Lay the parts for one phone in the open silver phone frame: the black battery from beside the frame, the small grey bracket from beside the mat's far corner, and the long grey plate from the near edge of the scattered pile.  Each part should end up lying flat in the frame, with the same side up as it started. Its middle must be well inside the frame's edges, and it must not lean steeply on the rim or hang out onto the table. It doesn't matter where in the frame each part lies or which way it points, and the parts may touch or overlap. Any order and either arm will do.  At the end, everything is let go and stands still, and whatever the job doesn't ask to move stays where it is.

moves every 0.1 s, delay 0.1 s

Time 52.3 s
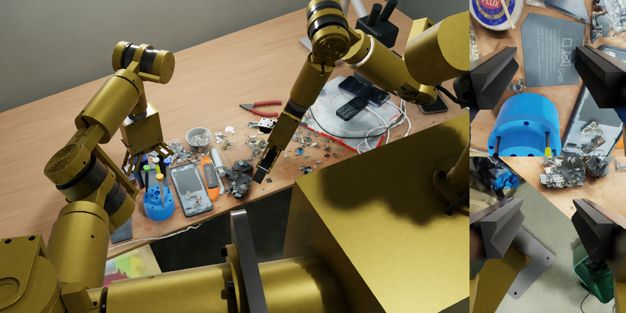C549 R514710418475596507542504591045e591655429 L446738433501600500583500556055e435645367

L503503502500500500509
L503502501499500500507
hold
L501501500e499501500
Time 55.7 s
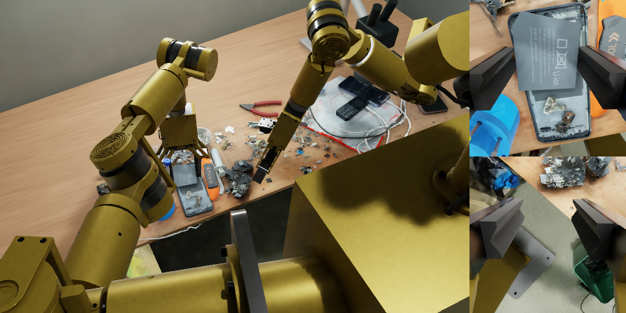C549 R514710418475596507542504591045e591655429 L466737435500600500598500519058e453641369

Le509492501
Le509492501
Le510492501
Le510492501
Le510492501
Le509492501
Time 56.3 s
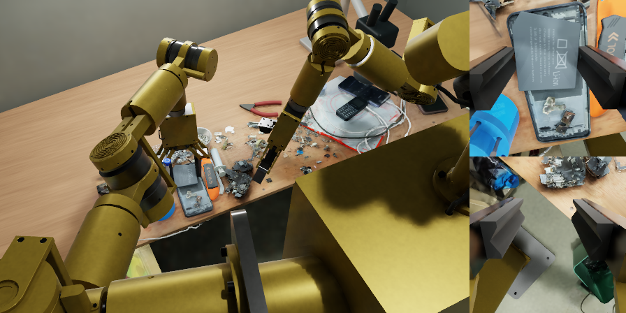C549 R514710418475596507542504591045e591655429 L466737435500600500598500519058e454641369

L502501500499499500490e519492500
L504502500499497500490e526489500
L507501499
hold
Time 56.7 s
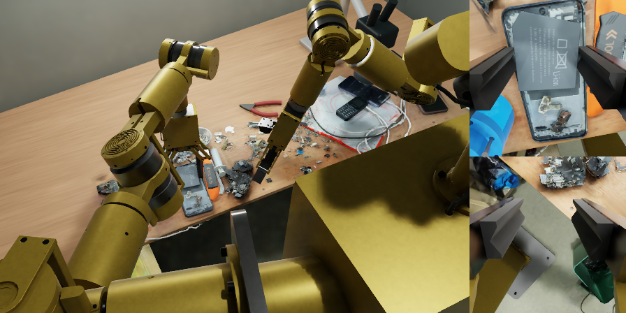C549 R514710418475596507542504591045e591655429 L468738435501600499598499521058e458639369

hold
hold
L501499500500500500514
L501499500500500500511
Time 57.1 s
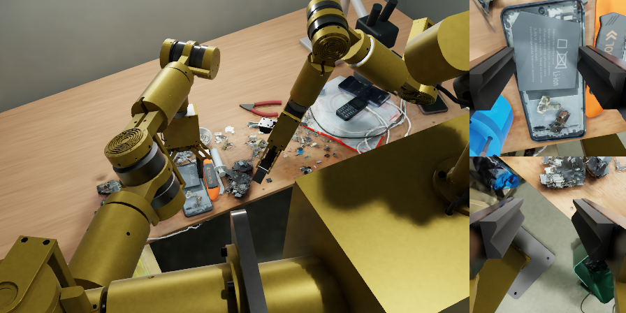C549 R514710418475596507542504591045e591655429 L468738435501600499598500522059e458638369

L500489502501500500509
L499479503502500500500
L497463507
L494453508
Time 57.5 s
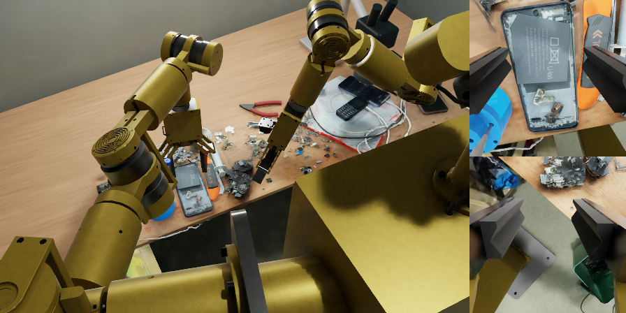C549 R514710418475596507542504591045e591655429 L467730435500600500598500522067e454636370

L498457509502500500500e495476504
L500469507e491484503
L497485504
L498494503e496500500
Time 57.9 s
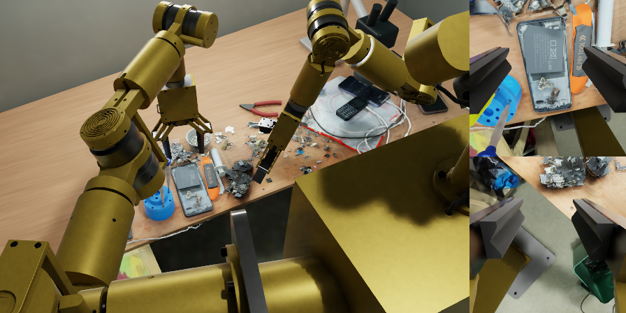C549 R514710418475596507542504591045e591655429 L468717438501600501598499521067e452630371

Le495503500
Le494504500
Le493505500
Le493505500
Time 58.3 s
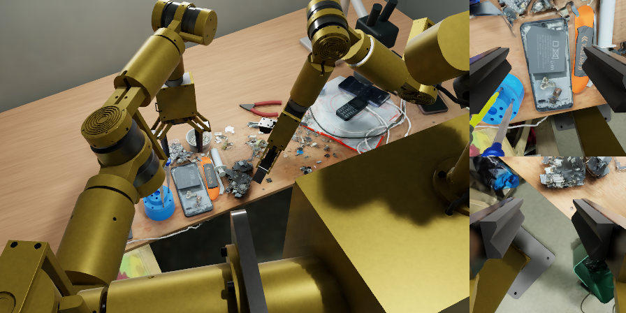C549 R514710418475596507542504591045e591655429 L467717438501600501598499522067e452629371

Le493505500
Le493505500
Le492505500
Le492505500
Le492505500
Le492505500
Le492505500
Le492506500
Le493506500
Le492505500
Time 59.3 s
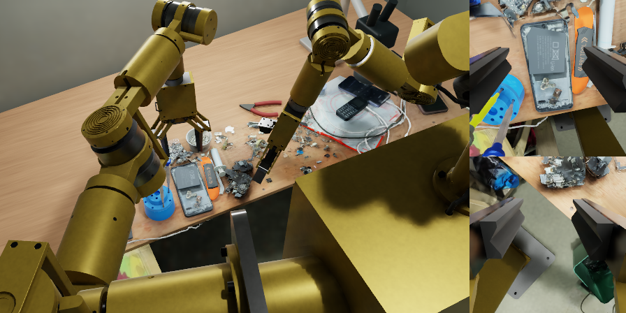C549 R514710418475596507542504591045e591655429 L467717438501600502598499522067e452629371

done
